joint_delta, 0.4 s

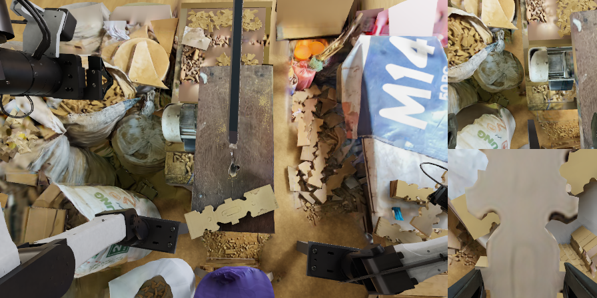R joints -61 155 82 -10 -6 -29, 215 -627 177, 14 -6 -99, -52 -85 -3, 58. L joints 14 77 98 -84 5 10, 270 322 708, 46 3 -89, 4 -100 -1, 98. Camera 58 -2 1123, 26 11 -96, 14 -99 -7

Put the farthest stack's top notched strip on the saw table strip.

R508473485508498476472
